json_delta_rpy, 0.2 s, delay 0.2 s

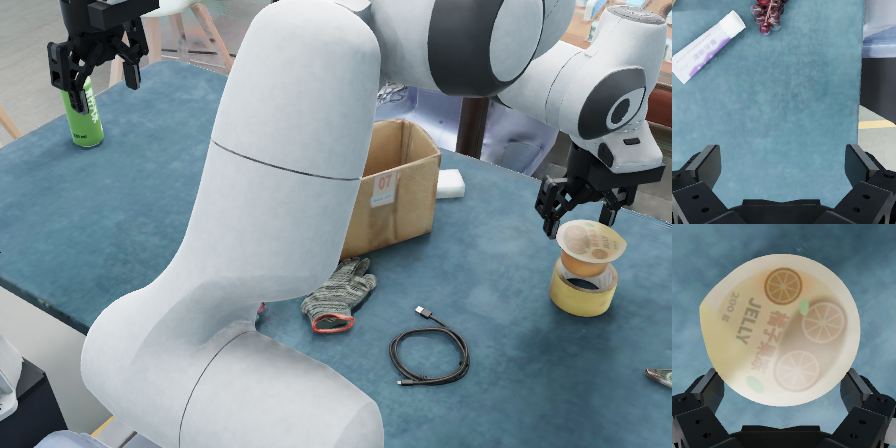R 637 -356 113, 0 0 -100, -73 68 0, 79. L 322 244 293, -4 0 -100, -100 1 4, 85. Camera -240 -511 796, 64 43 -64, 55 -83 0

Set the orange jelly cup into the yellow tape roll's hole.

{"right": {"position": {"x": 0.2, "y": -0.3, "z": -0.8}, "grip": 0.71}}
